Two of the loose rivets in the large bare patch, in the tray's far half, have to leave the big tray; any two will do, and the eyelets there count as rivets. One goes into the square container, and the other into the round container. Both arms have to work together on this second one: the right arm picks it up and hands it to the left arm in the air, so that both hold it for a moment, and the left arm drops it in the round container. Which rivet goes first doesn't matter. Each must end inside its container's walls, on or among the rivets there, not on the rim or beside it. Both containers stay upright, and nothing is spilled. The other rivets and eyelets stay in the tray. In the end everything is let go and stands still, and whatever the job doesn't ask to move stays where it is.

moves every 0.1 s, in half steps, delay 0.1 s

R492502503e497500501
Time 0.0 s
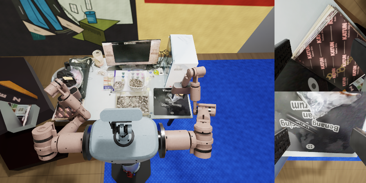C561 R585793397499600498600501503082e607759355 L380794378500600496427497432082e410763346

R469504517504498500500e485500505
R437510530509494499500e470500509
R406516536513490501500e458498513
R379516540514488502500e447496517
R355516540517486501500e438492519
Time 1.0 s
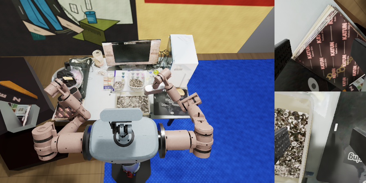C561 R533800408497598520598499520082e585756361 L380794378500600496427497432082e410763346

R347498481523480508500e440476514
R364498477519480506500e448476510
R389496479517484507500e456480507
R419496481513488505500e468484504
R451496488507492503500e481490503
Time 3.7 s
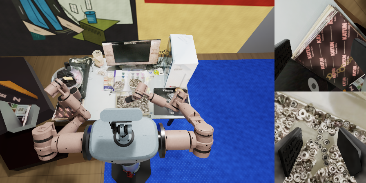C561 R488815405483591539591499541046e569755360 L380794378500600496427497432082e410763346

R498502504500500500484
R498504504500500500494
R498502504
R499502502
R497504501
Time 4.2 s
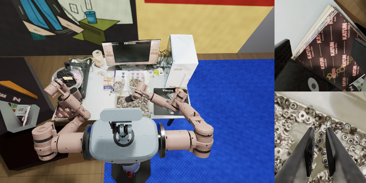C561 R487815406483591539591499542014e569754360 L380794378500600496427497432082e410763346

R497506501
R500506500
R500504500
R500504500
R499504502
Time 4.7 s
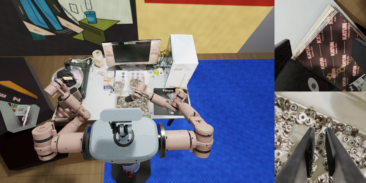C561 R487816406483591539591499542013e568755360 L380794378500600496427497432082e410763346

R499506502
hold
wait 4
R502502501
R502504501
R503506499
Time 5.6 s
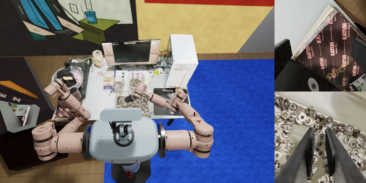C561 R487817407483591539591499542013e568755360 L380794378500600496427497432082e410763346

R500504500
R500504500
R500504500
R502506501
R502506501
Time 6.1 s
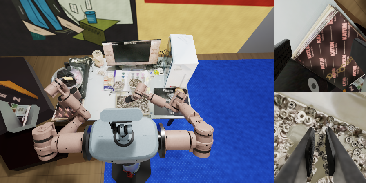C561 R487818407483591539591499542013e568755360 L380794378500600496427497432082e410763346

R500504500
R500504500
R500506500
R500506500
R500504500
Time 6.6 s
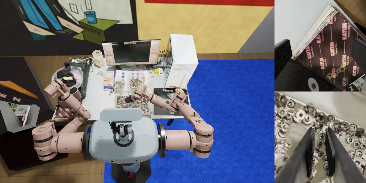C561 R487819407483591539591500542013e568756359 L380794378500600496427497432082e410763346

R500500500
hold
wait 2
R500502500500500500487
R500502500500500500487
R500500500500500500492
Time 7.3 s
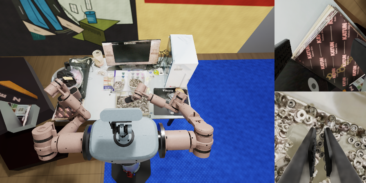C561 R486819407482590539591500542009e568756359 L380794378500600496427497432082e410763346

R500500500500500500492
R502502501500500500492
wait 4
R500496500
R499490502
R498484504
R498480504
R498464504
R499450502
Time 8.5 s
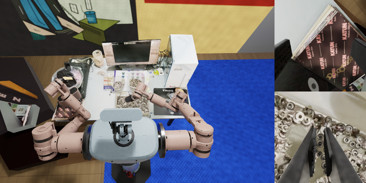C561 R487818407483591539591499542009e568755360 L380794378500600496427497432082e410763346

R504426521
R513406540
R519404558
R523410568
R526424578
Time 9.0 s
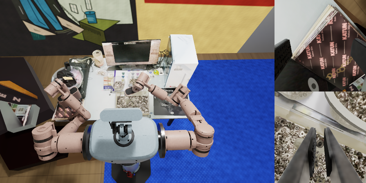C561 R489796415483591538590499543009e568744367 L380794378500600496427497432082e410763346

R528432588
R517462553
R504488517
hold
hold
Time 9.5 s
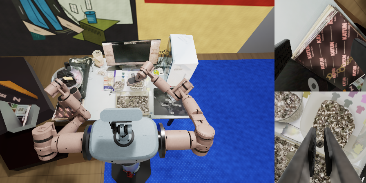C561 R494785429483591539591499542009e569735372 L380794378500600496427497432082e410763346

R499508508e498502499
R499530532e497506497
R504560558499500502492e493510495
R513582571e494516493
R525592569e492516492
R529582554e492514492
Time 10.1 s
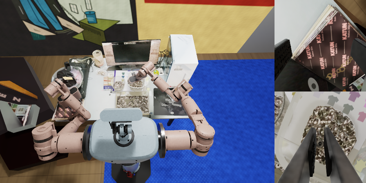C561 R495799441482590539590500543009e568737371 L380794378500600496427497432082e410763346

R521556533501502498492e493508495
R511524511e494502498
R502504501
hold
hold
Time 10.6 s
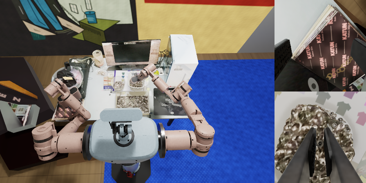C561 R499808447483591539591499542009e567739370 L380794378500600496427497432082e410763346

hold
R500500500500500500537
R500500500500500500537
R500500500498500499518
hold
hold
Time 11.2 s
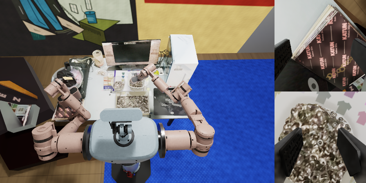C561 R499809447483591538591499542045e567739370 L380794378500600496427497432082e410763346

hold
R495474481500486500500
R491450459500472500500
R494442454499468502500
R495442455499468502500
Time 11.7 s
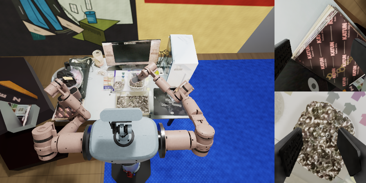C561 R497802441478591535584499554045e571738371 L380794378500600496427497432082e410763346

R495446455500468500500
R494450452500468500500
R494456452500468500500
R494462454500468500500
R492466453500470500500
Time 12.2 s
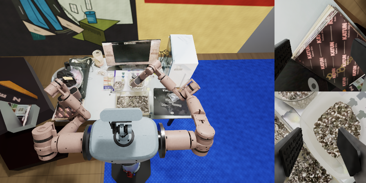C561 R495789428468591527563500578045e579736373 L380794378500600496427497432082e410763346

R493468449500468500500
R491468449500468500500
R491468450498468499500
R495482472498482499500
R500494496
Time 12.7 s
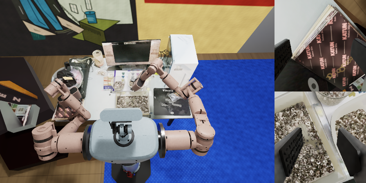C561 R493781415462591516539500592045e583734374 L380794378500600496427497432082e410763346

hold
hold
R498546490e507530488
R494644458500502500500e518588458
R490712415e525626430
R491674409498498499500e519604434
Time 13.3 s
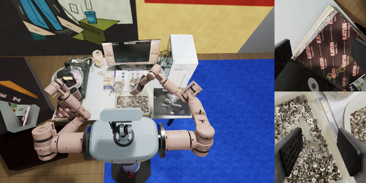C561 R491798410461591517539499592045e584742370 L380794378500600496427497432082e410763346

R496580448e510548467
R499520487
hold
hold
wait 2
R499502502500500500467
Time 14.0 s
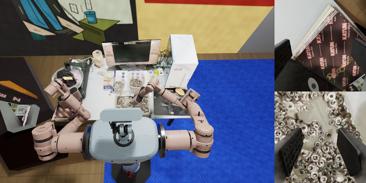C561 R491815400461591516538500593045e586754362 L380794378500600496427497432082e410763346

R497504503500500500467
R497504503500500500488
R497504503
R497504501
R497502501
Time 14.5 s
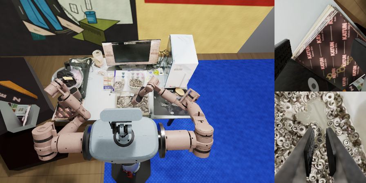C561 R490816401462591516538500592015e586754362 L380794378500600496427497432082e410763346

R499504502
R499506502
R500506500
R500504500
R500506500
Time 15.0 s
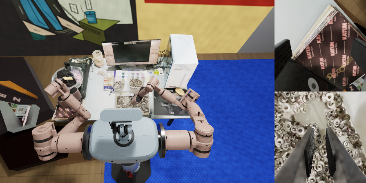C561 R490817402461591516538500592014e586754362 L380794378500600496427497432082e410763346

R500506500
hold
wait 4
R498502499
R498502499
R498504499
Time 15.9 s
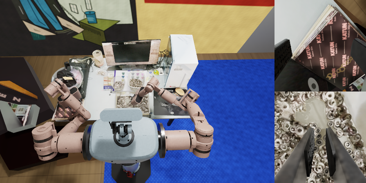C561 R490817402461591516538500592014e586754362 L380794378500600496427497432082e410763346

R498504499
R498504499
R500506500
R499506502
R500504500
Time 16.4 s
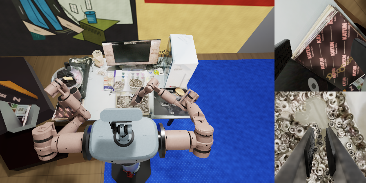C561 R490818402461591516538500592014e585755362 L380794378500600496427497432082e410763346

R500504500
R500506500
R500506500
R500506500
R500506500
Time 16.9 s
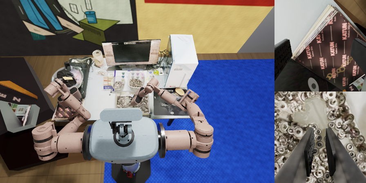C561 R489819402461591516538500592014e585755361 L380794378500600496427497432082e410763346

R500500500
R500500500
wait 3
R503500499
R503496499
R503496499
R503498499
R505498498
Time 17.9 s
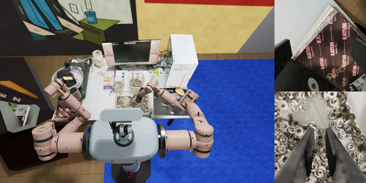C561 R489819402461591516538500593014e585755361 L380794378500600496427497432082e410763346

R505498498
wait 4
R500502500
hold
R499504502
R499504502
R498504499
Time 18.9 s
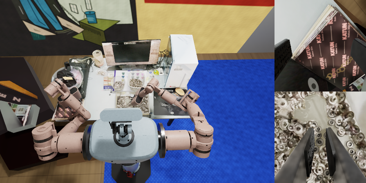C561 R490819402461591516538500592014e586755361 L380794378500600496427497432082e410763346

R500504500
R500504500
R500500500
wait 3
R497502501
R497502501
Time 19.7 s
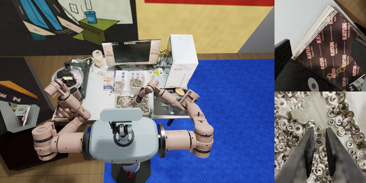C561 R490819402461591516538500592014e586755361 L380794378500600496427497432082e410763346

R500502500500500500486
R500502500500500500486
R500502500500500500492
R500502500500500500492
R502502501500500500492
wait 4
L503502503e501500498
L511506511503498499500e502504496
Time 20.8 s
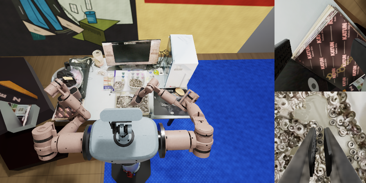C561 R489819402461591516538500592009e585755361 L380794378500600496427497432082e410763346

L524512519503498497500e501508492
L537520526504498495500e503510488
L549526532506496492500e504514484
L563528531505494489500e505514483
L573530529504494486500e504516480
